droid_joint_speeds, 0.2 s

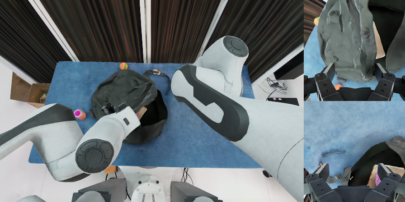R joints 29 -4 -18 -137 16 140 67, 502 -127 214, 9 22 -97, -92 40 0, 82. L joints -37 -39 19 -170 55 149 -54, 363 130 228, 48 8 -87, -70 -56 -44, 68. Camera 194 -4 848, 37 1 -93, 5 -100 1

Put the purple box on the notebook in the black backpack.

[0.00, 0.00, 0.00, 0.00, 0.00, 0.00, 0.00, 0.04, 0.12, 0.33, -0.75, 0.00, 0.68, -0.15, -1.00, 0.20]
